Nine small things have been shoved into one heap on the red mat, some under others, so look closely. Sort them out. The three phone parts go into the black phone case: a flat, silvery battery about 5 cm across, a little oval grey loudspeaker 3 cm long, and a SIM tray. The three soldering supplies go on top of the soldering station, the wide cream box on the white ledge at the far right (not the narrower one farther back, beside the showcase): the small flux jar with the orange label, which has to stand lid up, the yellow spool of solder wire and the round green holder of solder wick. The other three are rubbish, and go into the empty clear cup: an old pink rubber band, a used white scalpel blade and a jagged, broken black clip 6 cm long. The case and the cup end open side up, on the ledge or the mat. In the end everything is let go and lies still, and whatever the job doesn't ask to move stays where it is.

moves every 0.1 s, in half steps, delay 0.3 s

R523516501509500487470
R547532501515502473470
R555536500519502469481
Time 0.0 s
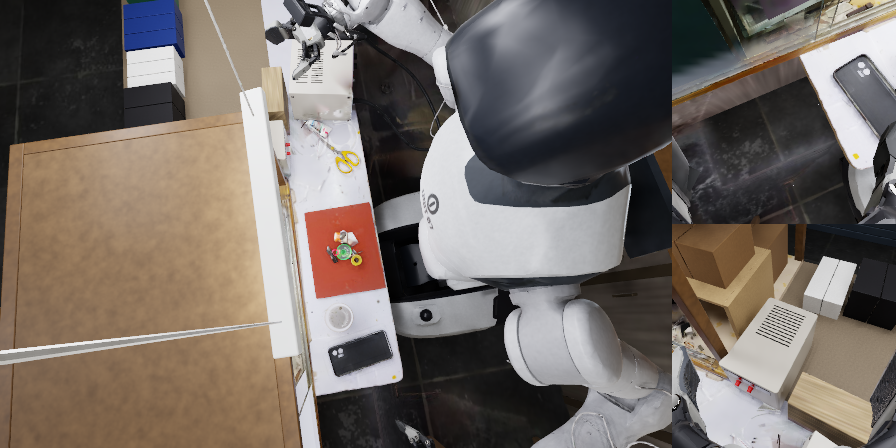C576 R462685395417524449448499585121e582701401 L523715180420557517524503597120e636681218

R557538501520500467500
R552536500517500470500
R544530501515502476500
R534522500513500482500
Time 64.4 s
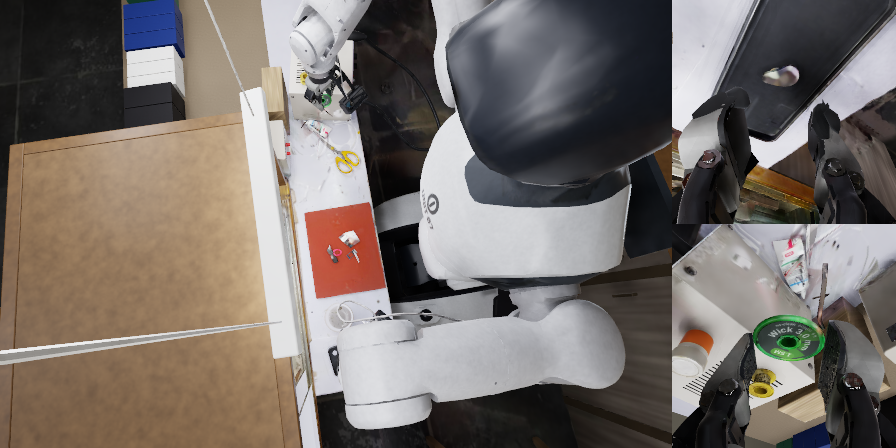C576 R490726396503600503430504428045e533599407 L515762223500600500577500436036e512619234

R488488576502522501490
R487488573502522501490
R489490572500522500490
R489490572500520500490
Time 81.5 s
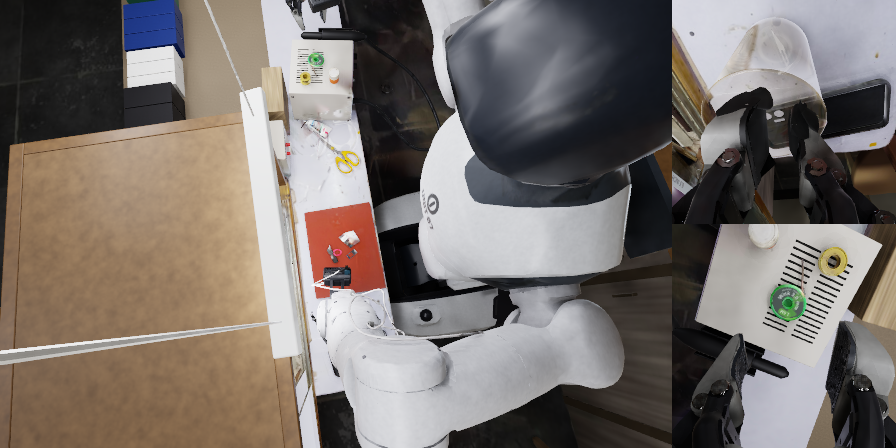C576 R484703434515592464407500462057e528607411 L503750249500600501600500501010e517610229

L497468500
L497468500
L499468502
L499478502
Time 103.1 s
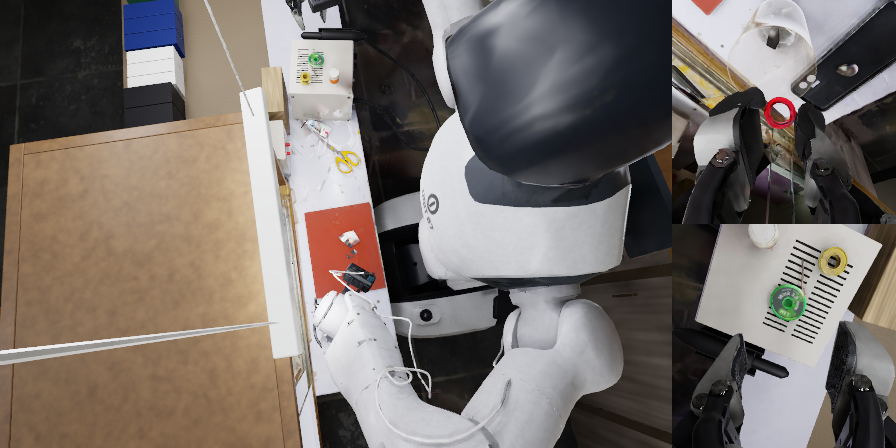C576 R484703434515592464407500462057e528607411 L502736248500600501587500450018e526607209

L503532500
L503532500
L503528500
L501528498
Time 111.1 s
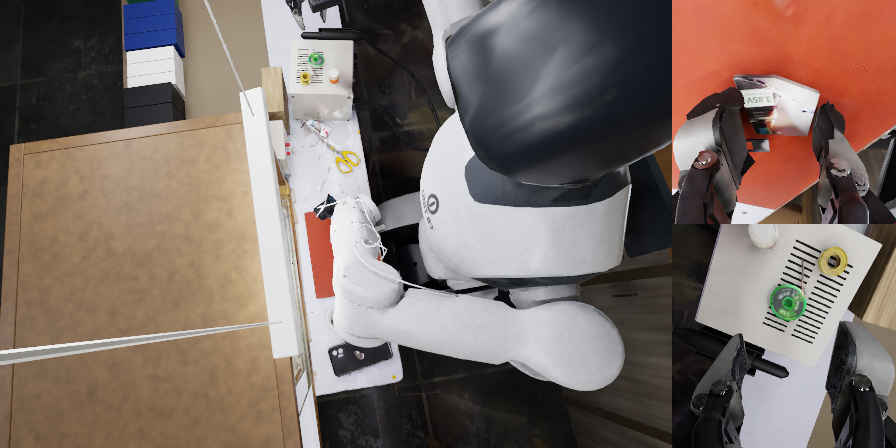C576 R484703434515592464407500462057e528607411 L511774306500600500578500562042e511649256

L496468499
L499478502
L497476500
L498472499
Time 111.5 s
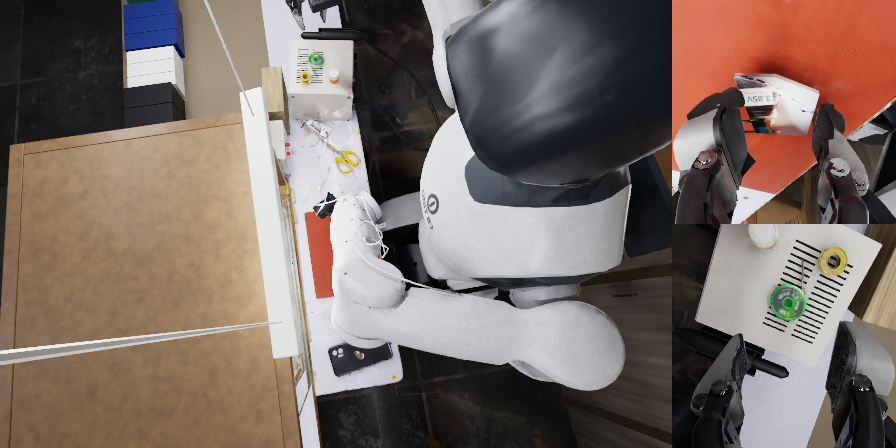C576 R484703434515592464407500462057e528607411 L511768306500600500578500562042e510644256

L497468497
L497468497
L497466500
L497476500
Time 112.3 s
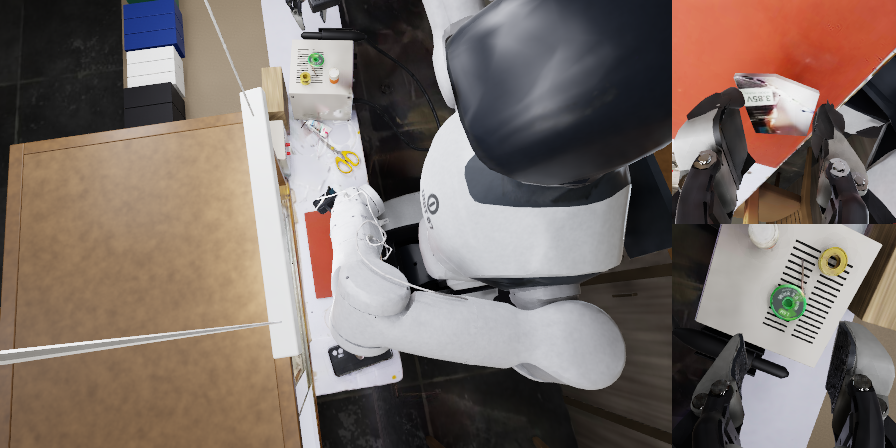C576 R484703434515592464407500462057e528607411 L511759306500600500579500562042e510636254

L497500485500506503490e500494494
L494508448497518510490e499482486
L495516401491534513490e500470479
L509514363490546512490e502456470
L530506342491550508490e504446464
L561494336493550499490e508442462
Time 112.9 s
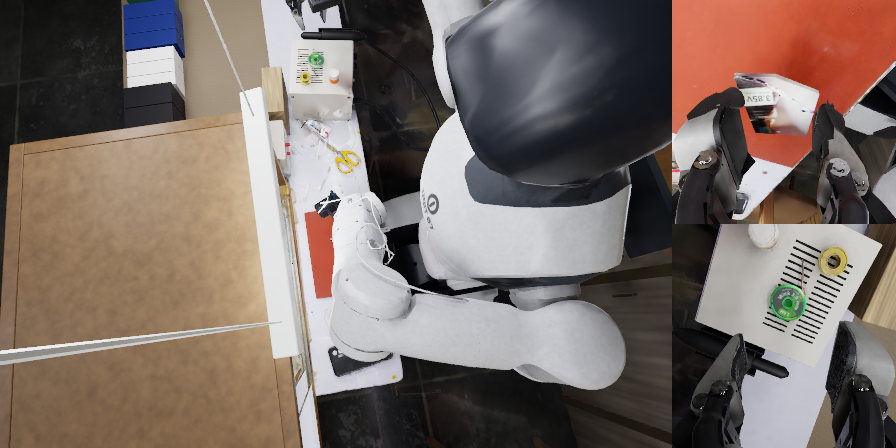C576 R484703434515592464407500462057e528607411 L510759299495600499584505554041e510633252

L587482348496544489490e511442462
L600472373499536483490e513448466
L593470406500524484490e513458472
L564476444500512487490e509474484
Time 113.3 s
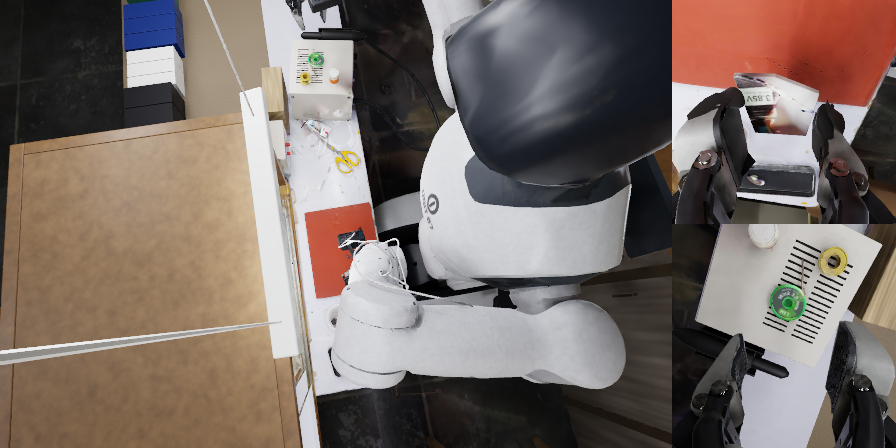C576 R484703434515592464407500462057e528607411 L518760270490600499598510520041e511624245

L528488476500504494490e504488493
L502498494
hold
hold
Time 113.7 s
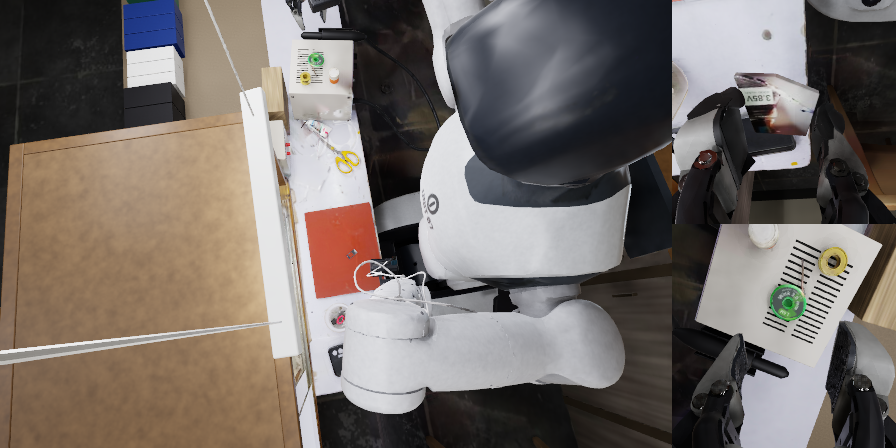C576 R484703434515592464407500462057e528607411 L533755255500600500600500504041e513616240

hold
L492506485e498504493
L475522450503502503490e496512480
L465538405503504503490e493524468
L472542366497506500490e493530462
L488534363494508498490e494528464
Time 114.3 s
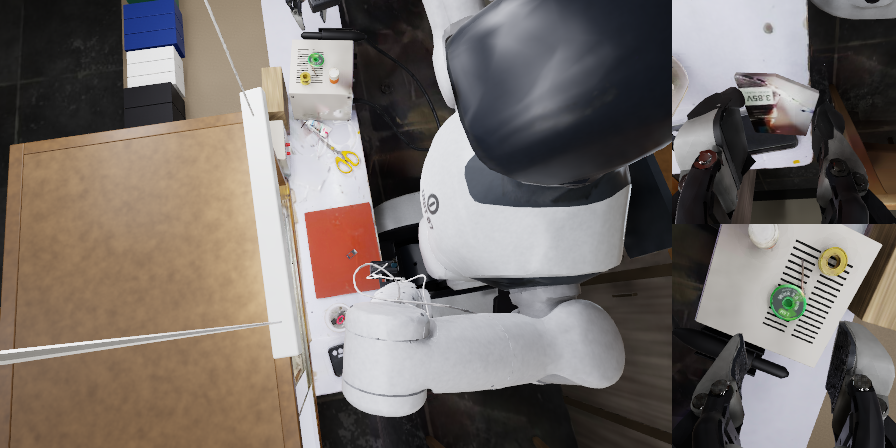C576 R484703434515592464407500462057e528607411 L532756252499600501600501503041e513617239

L501520401495506496490e498518475
L505508454e499508489
L502502488
hold
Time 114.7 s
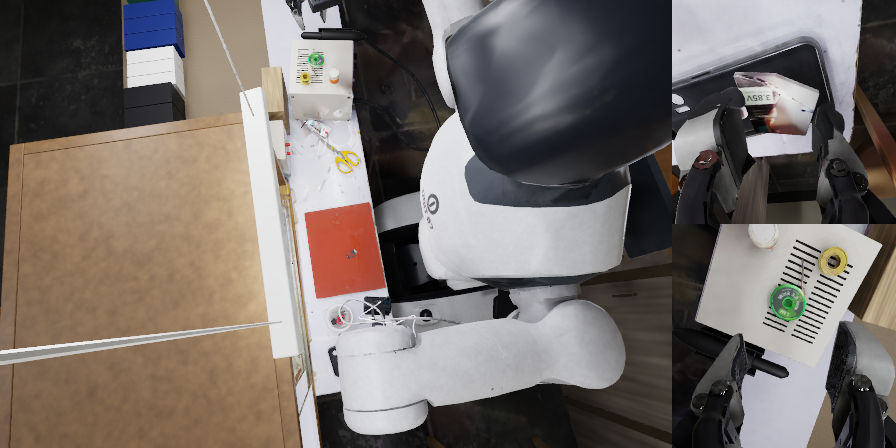C576 R484703434515592464407500462057e528607411 L527763229499600501600501497041e512621233

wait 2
L502512501
L500524500
L500530500
L500530500
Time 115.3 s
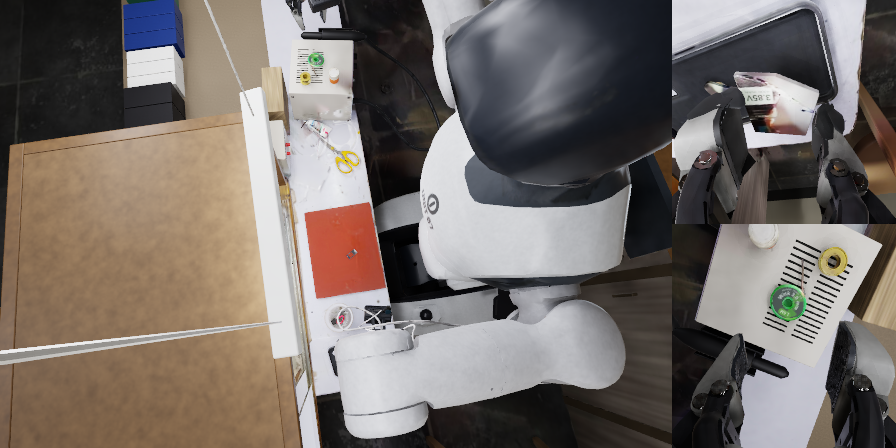C576 R484703434515592464407500462057e528607411 L528764226500600500600500496041e512623231

L502530501
L502528501
L502518501
L500508500500498500514
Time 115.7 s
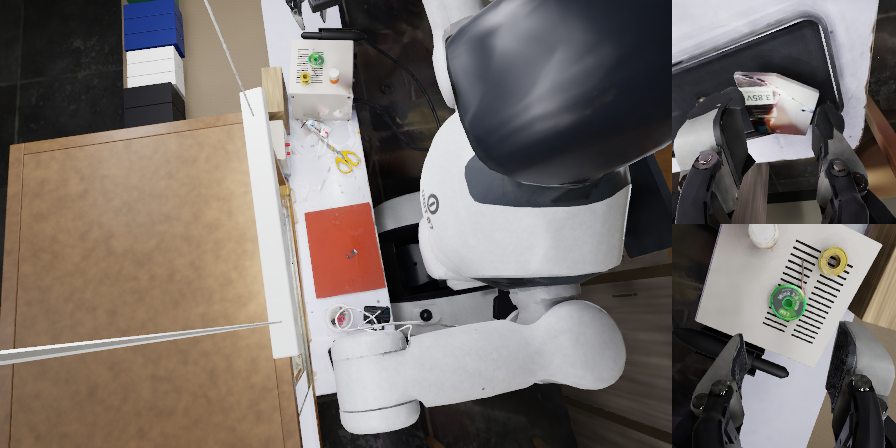C576 R484703434515592464407500462057e528607411 L528769226500600501600500496041e511628231

L497502500500498500510
L499500502500500500508
hold
hold
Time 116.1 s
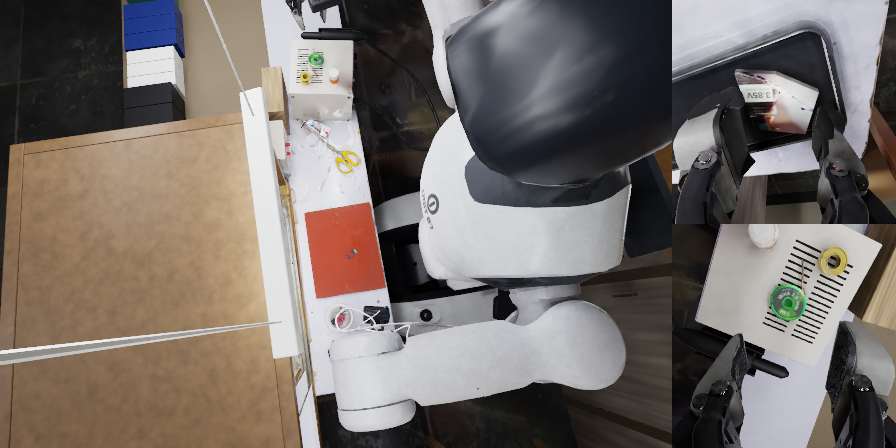C576 R484703434515592464407500462057e528607411 L528772226500600501600500497046e510631230

hold
L500488500
L500476500
L498470499
L498470499
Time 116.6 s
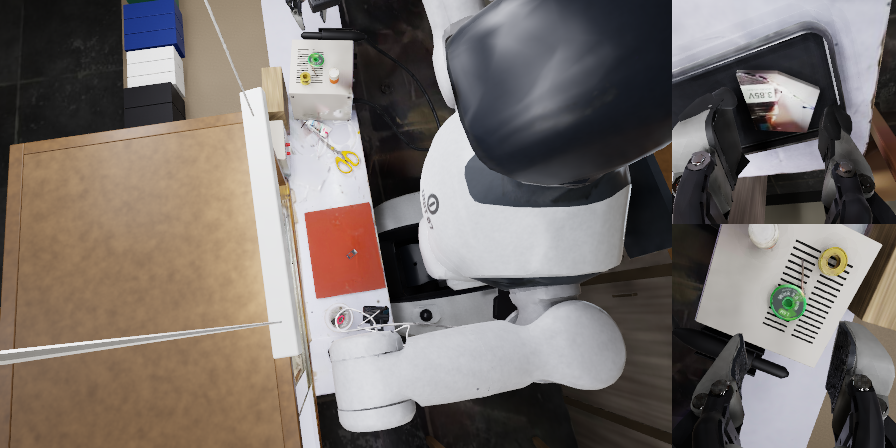C576 R484703434515592464407500462057e528607411 L528772226500600501600500497050e510631230

L498468499
L498468499
L498468499
L498478499
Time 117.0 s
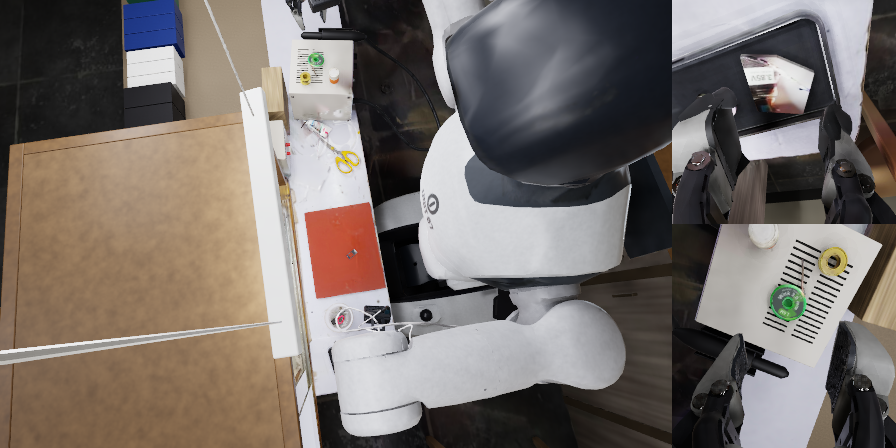C576 R484703434515592464407500462057e528607411 L528768226500600501600500497050e511626231

L498490499
hold
hold
hold
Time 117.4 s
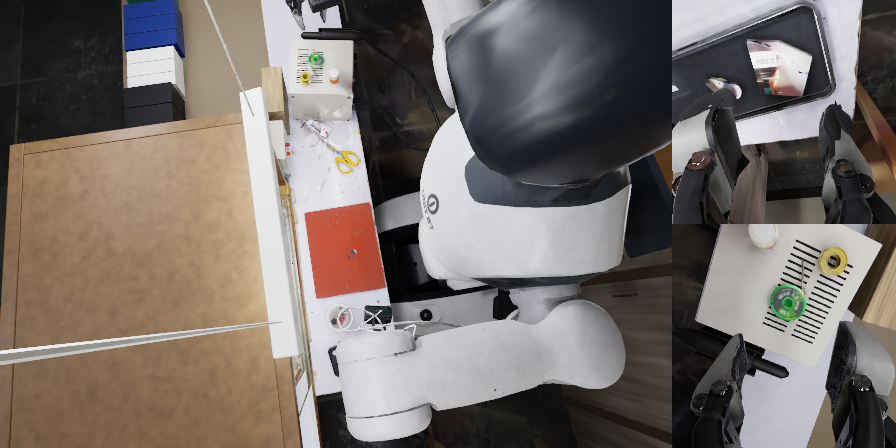C576 R484703434515592464407500462057e528607411 L528762226500600501600500497050e512620231

L494496519500506500500e500494513
L487486565502520501500e502482538
L482476614502536501500e505472565
L490470636502544501500e512466578
L500470623502544501500e513470574
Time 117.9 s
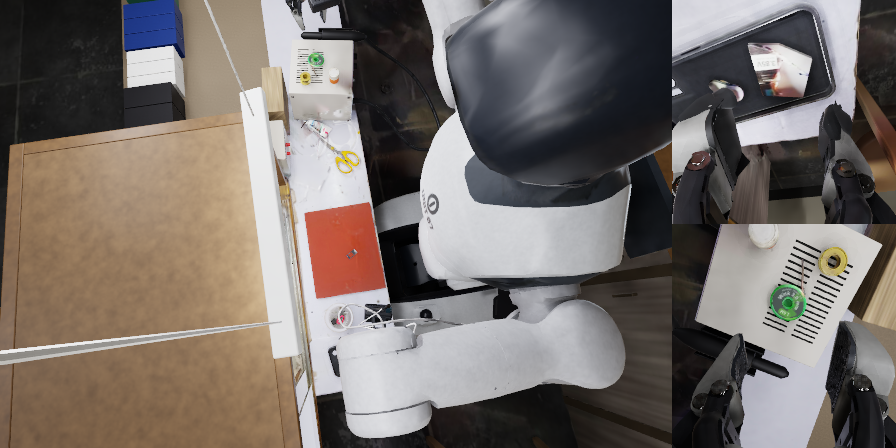C576 R484703434515592464407500462057e528607411 L527761228500600500600500493050e513619234

L508478580500530500500e513480550
L503490534500512500500e506490521
L499498507
hold
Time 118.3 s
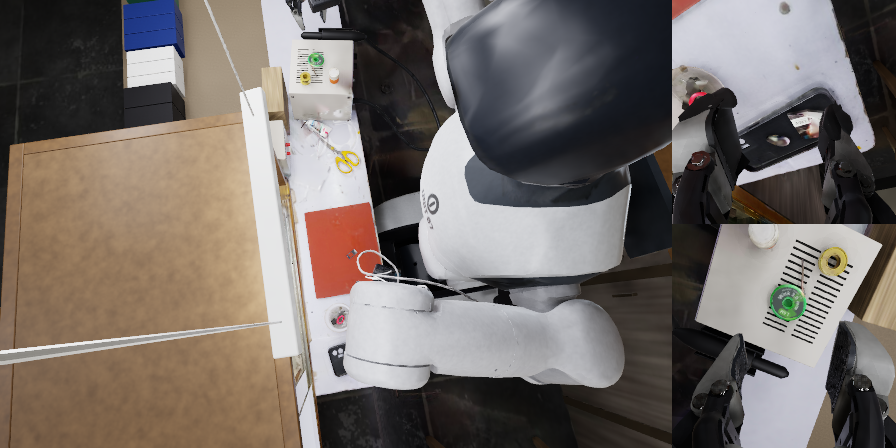C576 R484703434515592464407500462057e528607411 L526756251500600501594500466050e514614246

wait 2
L491506516500508500500e499504507
L474518562501526496500e496518520
L455528617502544494500e493534536
L439526661503556500500e494544547
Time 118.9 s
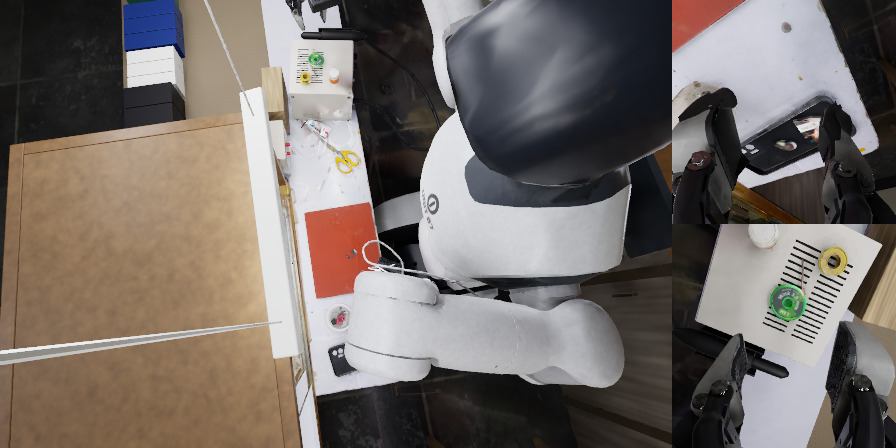C576 R484703434515592464407500462057e528607411 L526755254500600500593500462050e515614250

L440514675505556504500e495546549
L450502660505544504500e499540541
L468496609503526505500e501528527
L486498551503510503500e501512511
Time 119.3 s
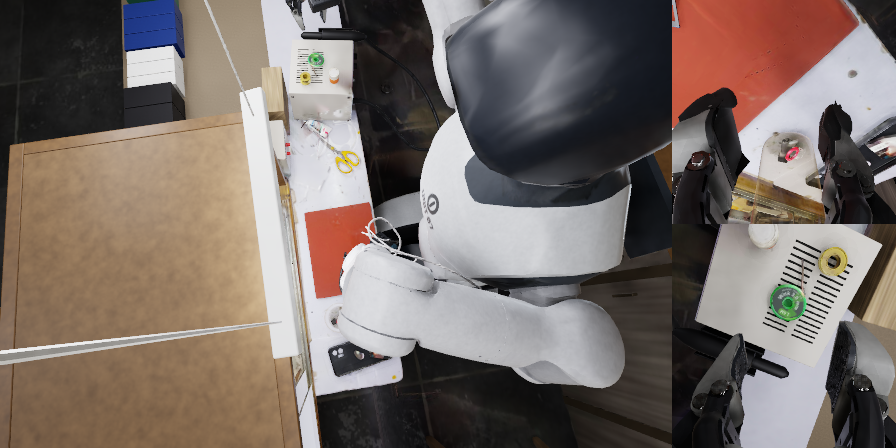C576 R484703434515592464407500462057e528607411 L518759272503600499578497438050e514618255

L500500513
hold
hold
hold
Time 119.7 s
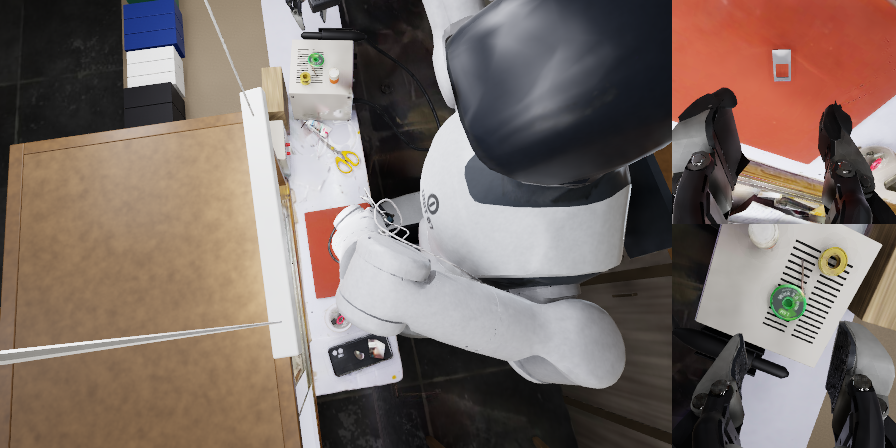C576 R484703434515592464407500462057e528607411 L511759295500600500563500422050e514624261

L503514500500500500474
L503526500500500500474
L503530500500500500484e484544473
L500530500e480550462
L505522504
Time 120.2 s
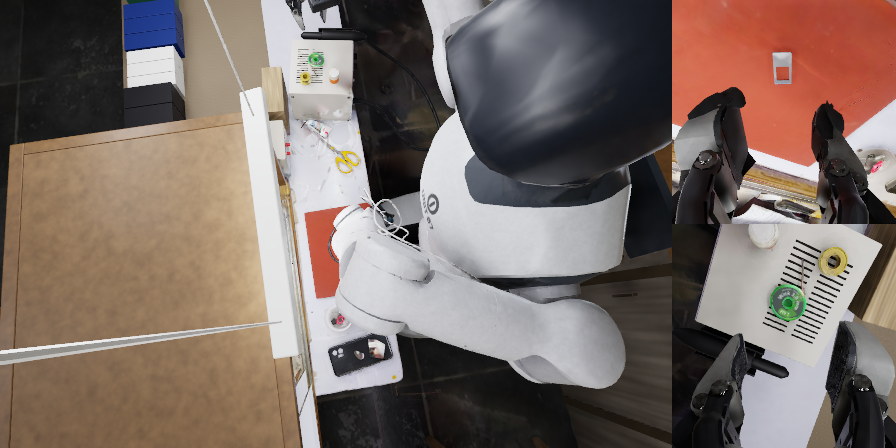C576 R484703434515592464407500462057e528607411 L511761295500600500563500422034e514626261

L503520503
L500524500e491536479
L501530498e491544477
L504532501
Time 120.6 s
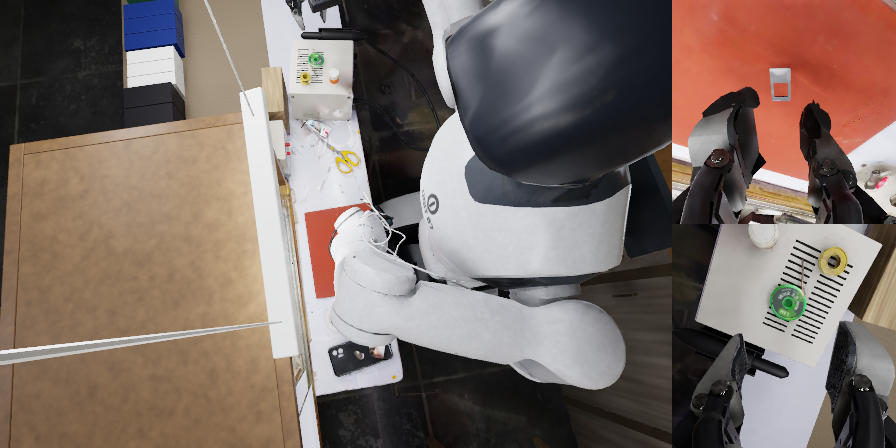C576 R484703434515592464407500462057e528607411 L511766295500600500563500422025e511633257

L502522501
L500516497
L500516500
L500514500
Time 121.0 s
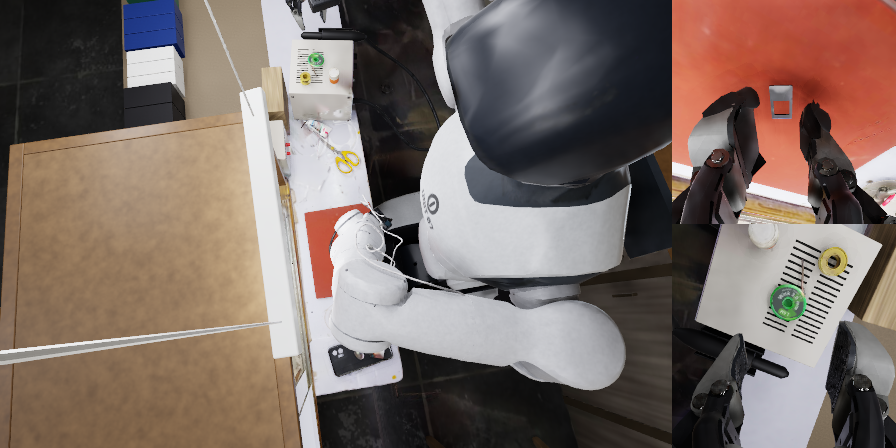C576 R484703434515592464407500462057e528607411 L511771295500600500563500422025e510639255

L502508501e498516490
L502504501500500500475e499512489
L502502501501498498475
L501502498500498500488
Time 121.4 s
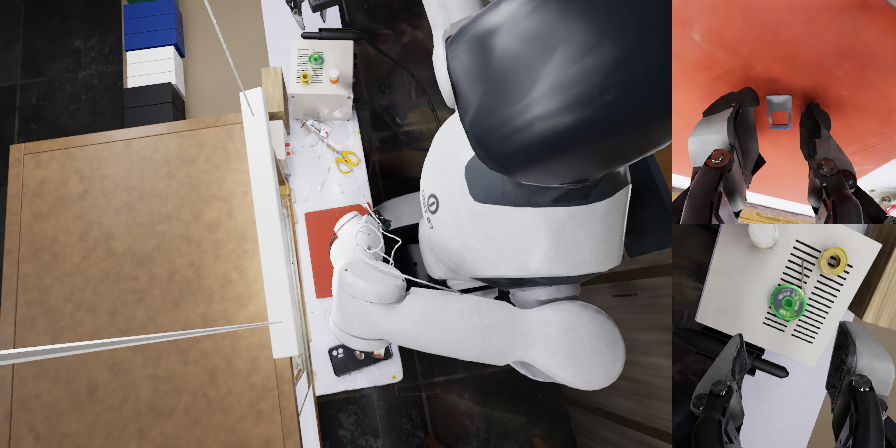C576 R484703434515592464407500462057e528607411 L511774295500600500563500422025e510642255

L500502497500498500488
L498502499500500500488
L500488497
L500476497
L497470500
L496468499
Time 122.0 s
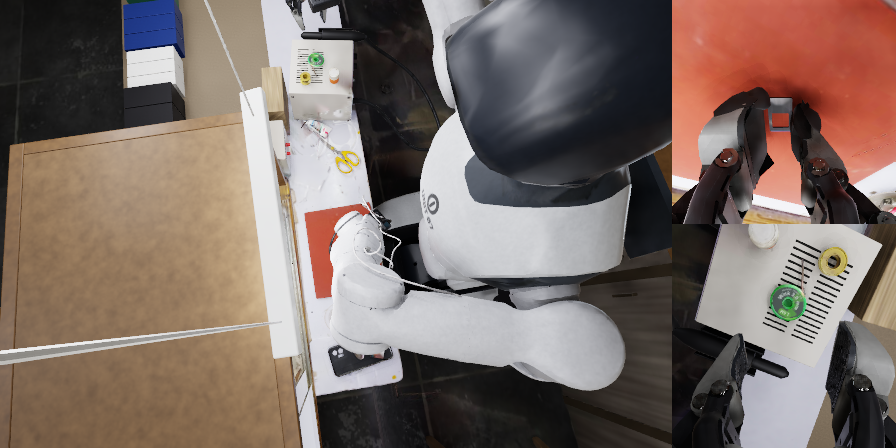C576 R484703434515592464407500462057e528607411 L511774295500600500563500422013e510643254

L496468499
L496476499
L497476500
L498472499
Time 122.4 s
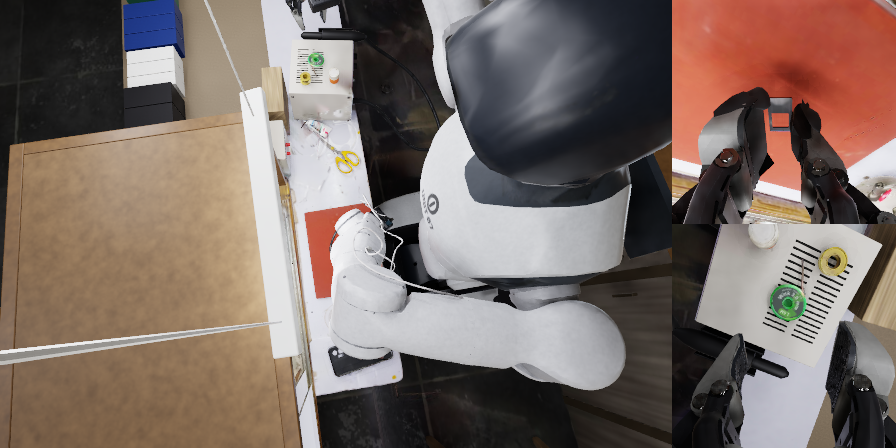C576 R484703434515592464407500462057e528607411 L512769295500600500563500422013e510639253

L496468499e500482482
L496468499e498482480
L497468500
L497476500
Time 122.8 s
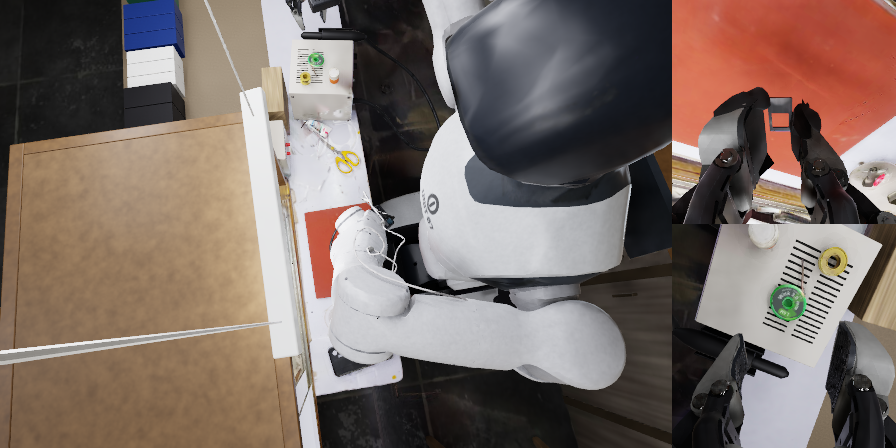C576 R484703434515592464407500462057e528607411 L512763295500600500563500422013e510634251

L496488499
L497496500
hold
hold
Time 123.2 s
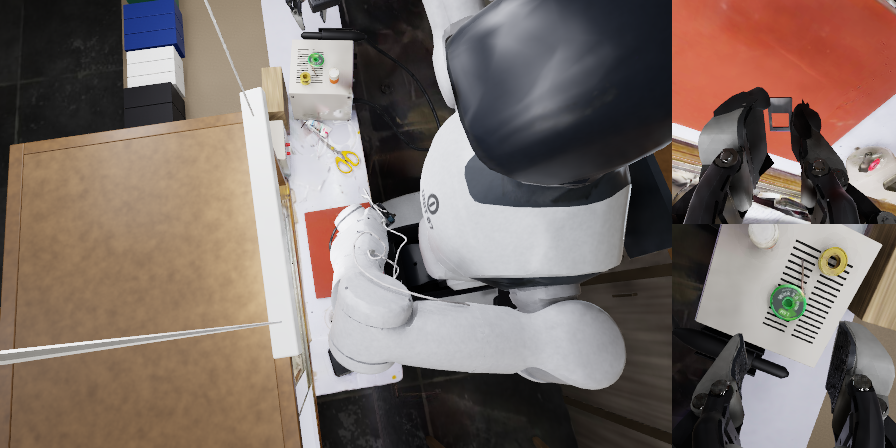C576 R484703434515592464407500462057e528607411 L512758295500600500563500422013e510631249

L497500482e501494493
L499500436496502505490e501480474
L506500379492502506490e502464454
L527492342490502505490e508450438
L552480331493500502490e516440429
